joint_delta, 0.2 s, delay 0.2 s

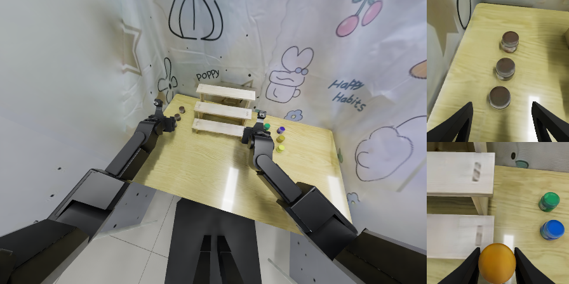R joints -8 15 39 -105 -5 -49 57, 533 -152 107, 75 -11 -65, -14 -99 0, 34. L joints 11 -27 -22 92 28 15 -42, 604 259 85, 77 -7 -64, -9 -100 0, 59. Torso joints 49. Base. Camera 218 26 573, 48 0 -88, 3 -100 1

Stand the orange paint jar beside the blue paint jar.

R572546419518394499364494 L500500500500500500500501 B500500500
